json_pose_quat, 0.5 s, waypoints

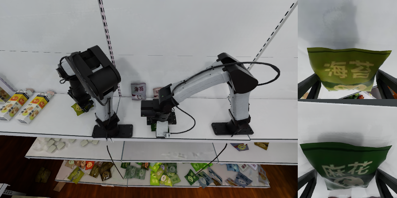R 46 67 10, 26 1 -97, -1 100 0, 97. L 130 485 59, -3 18 -98, -70 -71 -10, 86. Camera -334 150 617, 67 -4 -74, -3 -100 2
{"right": {"position": [0.046, 0.067, 0.010], "rotation": [0.131, -0.005, 0.991, 0.002], "gripper": 0.097}, "left": {"position": [0.130, 0.485, 0.059], "rotation": [0.076, -0.922, 0.376, 0.049], "gripper": 0.086}}

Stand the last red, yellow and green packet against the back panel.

{"right": {"position": [0.047, 0.069, 0.010], "rotation": [0.133, -0.004, 0.991, 0.005], "gripper": 0.098}, "left": {"position": [0.136, 0.485, 0.067], "rotation": [0.089, -0.920, 0.379, 0.037], "gripper": 0.082}}
